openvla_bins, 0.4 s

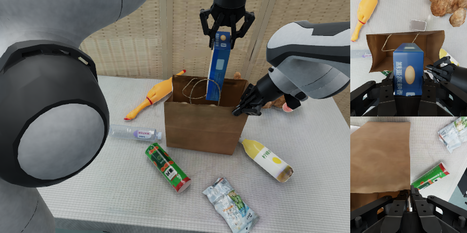R 207 -19 686, -53 50 68, -12 75 -65, 3. L 128 -202 576, 0 64 77, 99 11 -10, 38. Camera 789, 3 -63 -78

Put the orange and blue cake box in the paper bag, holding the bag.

128 128 128 128 128 128 1 131 127 129 128 128 128 0
